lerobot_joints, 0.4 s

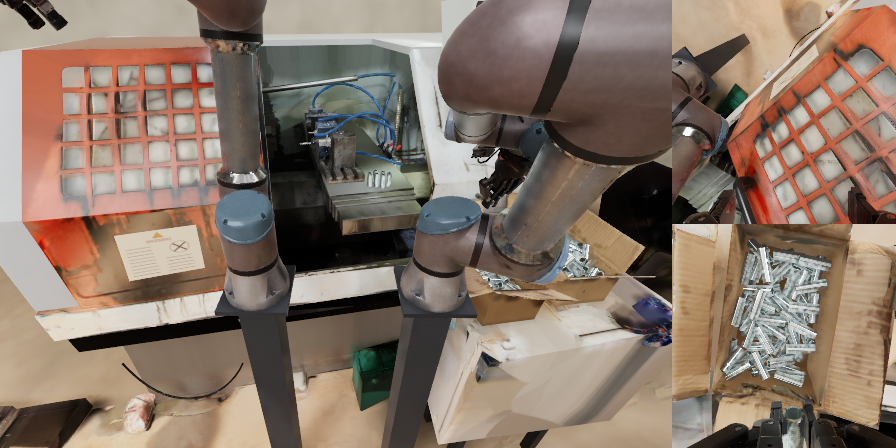R joints -114 -58 -147 -54 100 -43, 217 -401 298, 24 9 -97, -35 94 0, 19. L joints 17 -85 -62 -146 72 144, 121 545 713, 41 -26 -87, 53 85 0, 88. Camera -564 13 732, 84 1 -55, 1 -100 0
{"right_j1.pos": -113.8, "right_j2.pos": -58.0, "right_j3.pos": -147.3, "right_j4.pos": -54.3, "right_j5.pos": 99.8, "right_j6.pos": -42.9, "right_grip.pos": 21, "left_j1.pos": 17.3, "left_j2.pos": -84.8, "left_j3.pos": -61.6, "left_j4.pos": -145.9, "left_j5.pos": 72.0, "left_j6.pos": 143.6, "left_grip.pos": 100}

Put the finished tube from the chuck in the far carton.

{"right_j1.pos": -143.8, "right_j2.pos": -87.3, "right_j3.pos": -138.2, "right_j4.pos": -37.4, "right_j5.pos": 105.5, "right_j6.pos": -64.7, "right_grip.pos": 0, "left_j1.pos": 17.3, "left_j2.pos": -84.8, "left_j3.pos": -61.6, "left_j4.pos": -145.9, "left_j5.pos": 72.0, "left_j6.pos": 143.6, "left_grip.pos": 100}
